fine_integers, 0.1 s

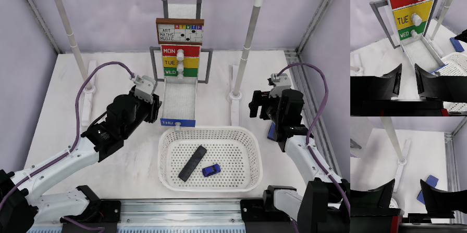R 346 -299 151, 89 11 -43, 11 -99 -4, 76. L 307 81 240, 86 -45 -25, -47 -88 -4, 36. Camera -175 0 944, 51 2 -86, 0 -100 -2
34586,-29913,15135,-25849,-1082,-16224,7552,30674,8071,24025,22151,-5979,17343,3566

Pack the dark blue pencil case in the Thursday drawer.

33572,-33476,13313,-26922,1071,-16424,7520,32559,7769,24710,20932,-7757,16493,3632
